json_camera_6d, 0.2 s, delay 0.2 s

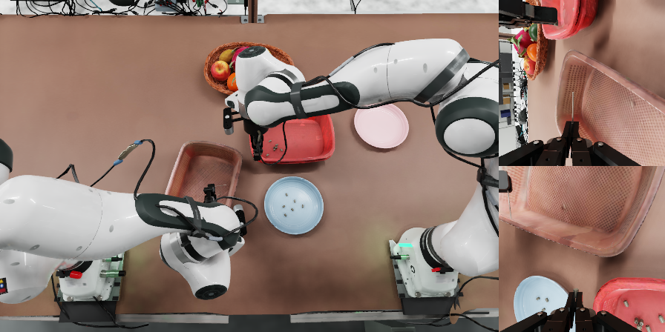R 25 -32 997, 4 69 72, -8 -72 69, 5. L -117 69 949, -9 -56 82, 6 82 57, 4. Camera 1049, 0 -35 -94
{"right": {"position": [0.025, -0.032, 0.997], "rotation": [-0.996, 0.082, -0.027, -0.078, -0.716, 0.694], "gripper": 0.005}, "left": {"position": [-0.117, 0.069, 0.949], "rotation": [0.994, -0.104, 0.038, 0.064, 0.819, 0.571], "gripper": 0.004}}

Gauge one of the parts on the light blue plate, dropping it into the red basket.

{"right": {"position": [0.093, -0.072, 1.015], "rotation": [-0.994, 0.102, -0.030, -0.099, -0.794, 0.599], "gripper": 0.000}, "left": {"position": [-0.117, 0.069, 0.949], "rotation": [0.994, -0.104, 0.038, 0.064, 0.819, 0.571], "gripper": 0.000}}
